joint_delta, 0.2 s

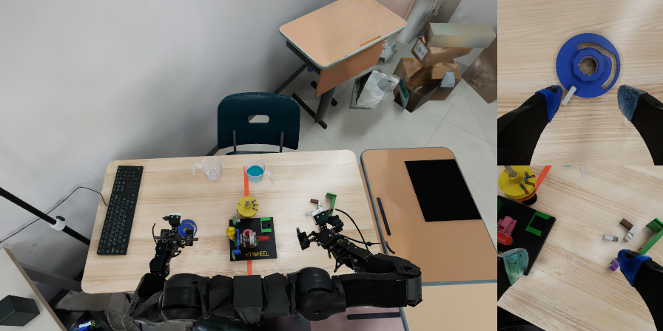R joints -26 94 -24 116 75 -8 6, 262 -224 202, 68 31 -67, 42 -91 0, 91. L joints 2 -41 17 79 -43 0 36, 293 266 55, 52 -6 -85, -8 -100 2, 55. Camera -87 -10 1242, 50 0 -87, -3 -100 -2

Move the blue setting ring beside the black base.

R500500500500500500500501 L481518508488507521510501
